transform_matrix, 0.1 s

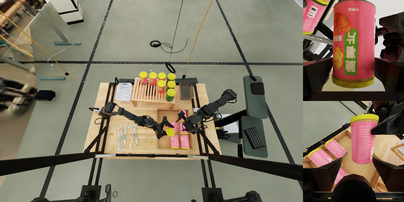R -135 -221 193, -26 62 -74, 75 61 25, 79. L -174 -148 207, -26 -96 -7, 62 -22 75, 69. Camera -287 -8 1014, 40 2 -91, 1 -100 -1
right matrix: -0.609 0.750 -0.257 -0.135 0.493 0.612 0.618 -0.221 0.621 0.250 -0.743 0.193; gripper: 0.079
left matrix: 0.740 0.621 -0.259 -0.174 -0.151 -0.221 -0.963 -0.148 -0.656 0.752 -0.070 0.207; gripper: 0.069

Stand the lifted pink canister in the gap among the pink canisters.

right matrix: -0.610 0.749 -0.258 -0.133 0.492 0.613 0.618 -0.225 0.621 0.250 -0.743 0.197; gripper: 0.080
left matrix: 0.716 0.663 -0.221 -0.168 -0.120 -0.195 -0.973 -0.139 -0.688 0.723 -0.060 0.216; gripper: 0.059
